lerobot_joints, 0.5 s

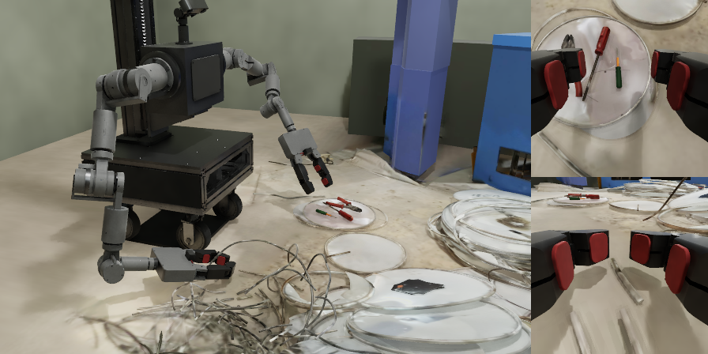R joints 102 -60 -46 20 -97 -89 8, 291 -255 40, 67 70 -26, 72 -69 -1, 7. L joints -93 -19 162 -123 22 36 -76, 467 360 146, 55 -28 -79, -49 -87 -3, 106. Camera 941 -1677 952, -32 88 -34, 94 34 0
{"right_j1.pos": 101.5, "right_j2.pos": -59.8, "right_j3.pos": -46.3, "right_j4.pos": 19.8, "right_j5.pos": -97.0, "right_j6.pos": -88.6, "right_j7.pos": 8.2, "right_grip.pos": 6, "left_j1.pos": -93.1, "left_j2.pos": -19.1, "left_j3.pos": 162.4, "left_j4.pos": -123.4, "left_j5.pos": 22.0, "left_j6.pos": 35.7, "left_j7.pos": -76.1, "left_grip.pos": 100}

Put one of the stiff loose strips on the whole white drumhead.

{"right_j1.pos": 98.5, "right_j2.pos": -62.6, "right_j3.pos": -48.8, "right_j4.pos": 10.6, "right_j5.pos": -92.8, "right_j6.pos": -89.8, "right_j7.pos": 13.7, "right_grip.pos": 100, "left_j1.pos": -94.7, "left_j2.pos": -19.6, "left_j3.pos": 165.3, "left_j4.pos": -123.5, "left_j5.pos": 24.7, "left_j6.pos": 37.0, "left_j7.pos": -78.4, "left_grip.pos": 100}
